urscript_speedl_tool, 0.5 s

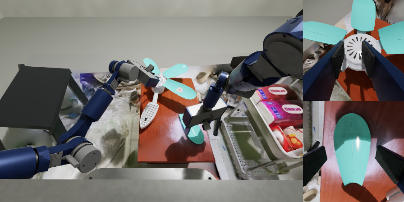R 209 594 324, 1 100 2, -95 1 -31, 86. L 21 524 600, 49 65 59, 70 11 -71, 28. Base. Camera 640, 0 77 63, 100 -1 0

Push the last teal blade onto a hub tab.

speedl(in_tool([0.001, 0.007, 0.037, -0.02, 0.01, -0.01]), a=5) # right
rq_move(0) # right
speedl(in_tool([-0.016, -0.002, 0.009, 0.00, 0.00, 0.00]), a=5) # left
rq_move(168) # left
set_base([0.000, 0.000, 0.000])
